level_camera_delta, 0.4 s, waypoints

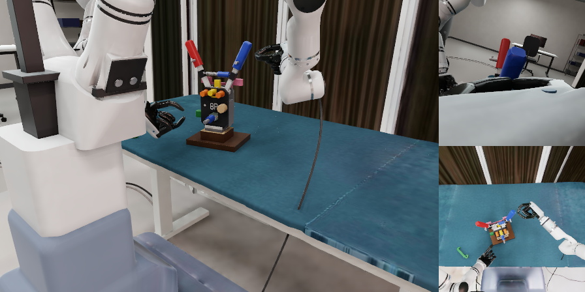R 102 92 995, -87 -14 48, 50 -27 82, 0, tips -6 103 108, -25 106 143, -24 69 86, -40 74 73, -55 78 62. L -111 268 1005, 94 -11 32, 4 98 21, 21, tips -13 96 118, 3 118 149, 10 72 83, 28 75 80, 45 79 71. Camera 377, 0 35 94, 100 0 0

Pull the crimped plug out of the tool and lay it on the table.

R500500500500500500500t500500501i500499500 L550515477479497503510t500500501i500501500
